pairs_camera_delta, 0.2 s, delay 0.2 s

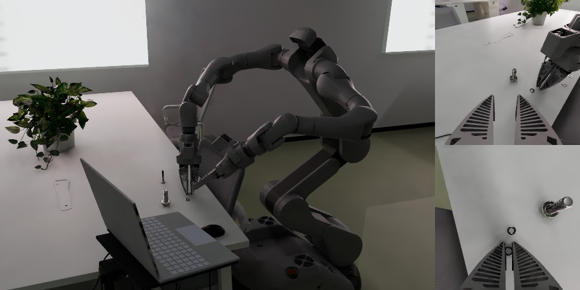R -115 190 1830, 1 99 12, -100 1 -2, 13. L -63 138 1620, -69 50 52, 41 -32 86, 46. Camera 829, 0 -94 -34

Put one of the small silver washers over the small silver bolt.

R: position x=-23 y=-37 z=+19 rotation rx=-4.4 ry=+2.9 rz=+1.3 grip=-2 | L: position x=+0 y=+0 z=+0 rotation rx=+0.0 ry=+0.0 rz=+0.1 grip=+1
